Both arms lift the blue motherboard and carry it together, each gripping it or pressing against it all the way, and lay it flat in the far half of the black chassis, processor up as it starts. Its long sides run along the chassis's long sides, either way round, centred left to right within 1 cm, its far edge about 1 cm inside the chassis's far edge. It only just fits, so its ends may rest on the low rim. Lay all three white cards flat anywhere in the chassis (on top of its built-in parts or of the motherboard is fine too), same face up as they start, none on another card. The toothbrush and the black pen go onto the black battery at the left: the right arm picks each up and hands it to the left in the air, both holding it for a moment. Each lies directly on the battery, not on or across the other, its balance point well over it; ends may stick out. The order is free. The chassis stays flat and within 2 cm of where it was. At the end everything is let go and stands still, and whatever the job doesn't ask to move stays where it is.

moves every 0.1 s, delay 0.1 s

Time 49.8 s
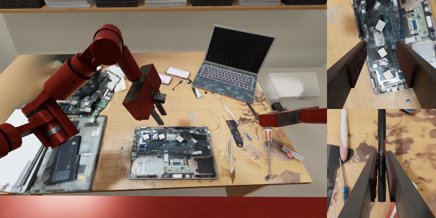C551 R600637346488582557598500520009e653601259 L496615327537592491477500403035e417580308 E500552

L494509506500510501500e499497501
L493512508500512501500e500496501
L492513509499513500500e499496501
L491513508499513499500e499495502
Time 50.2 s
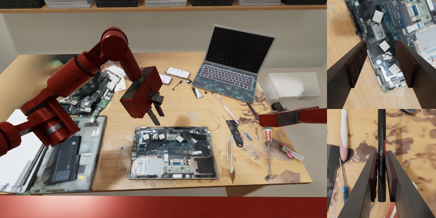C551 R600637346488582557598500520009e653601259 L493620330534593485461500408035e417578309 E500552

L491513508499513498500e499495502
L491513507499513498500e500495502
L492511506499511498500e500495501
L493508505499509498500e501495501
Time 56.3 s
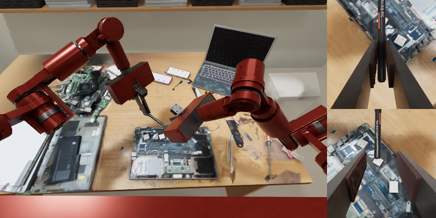C551 R501618325455581538564500577035e587598300 L479623340532591473434501425009e412571311 E500552

L438521492502513499492e452524496
L424525485501516500492e444525491
L415527477501520500492e438524484
L411525469501521501492e435522478
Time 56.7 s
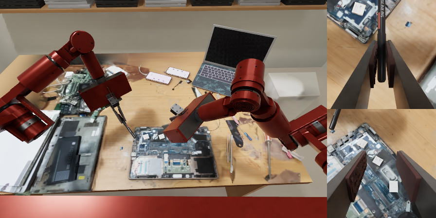C551 R501618325455581537564500577035e587598300 L451632335527591469418504442009e392580308 E500552

L412521462500521502492e438517474
L419517459498521502492e444511472
L431511461498518502492e453505474
L449506468498514502492e465502478
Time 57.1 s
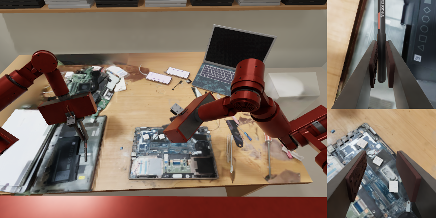C551 R501618325455581537564500577035e587598300 L415640319513591462404502472009e367587298 E500552

L470503480498508502492e481500487
L488501492e493500495
L498500499
hold
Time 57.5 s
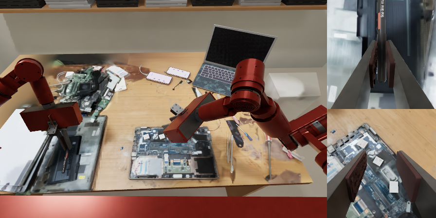C551 R501618325455581537564500577035e587598300 L404642312507591459402500482009e359587293 E500552

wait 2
R505502504499501500500e504501500
R518507515499505501500e517504498
R536514528499509501500e534508495
R554520538498513501500e548510490
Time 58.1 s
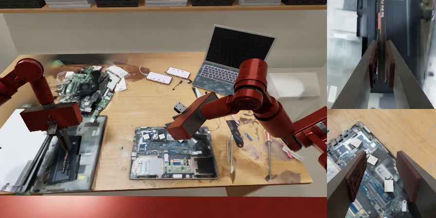C551 R506621329457582538568501574035e593599299 L404642312507591459402500482009e359587293 E500552

R570524542498516502500e559511483
R583527541499517501500e565509476
R592527537499517499500e565506470
R595524530500517499500e562502466
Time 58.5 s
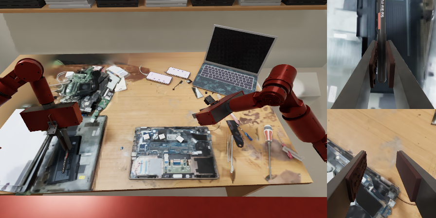C551 R537631347465582546583504556035e617603291 L404642312507591459402500482009e359587293 E500552

R592520521501516498500e556498464
R581516513501514497500e546495467
R563510508501510498500e533494473
R538505503501506498500e519496483
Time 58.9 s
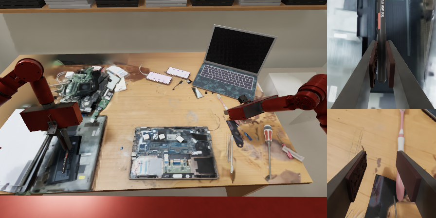C551 R574639355478582553593501536035e638602278 L404642312507591459402500482009e359587293 E500552

R514502500e507498494
hold
hold
hold
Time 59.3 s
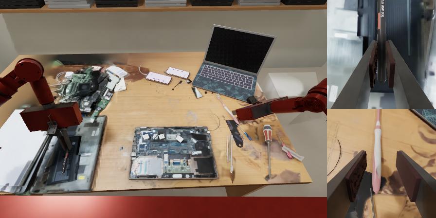C551 R581640356482582555595499532035e643602274 L404642312507591459402500482009e359587293 E500552

hold
R499506500500500501490 L500502500
R498511500500501501490 L500504500
R497513499 L500504500
R497513499 L500505499
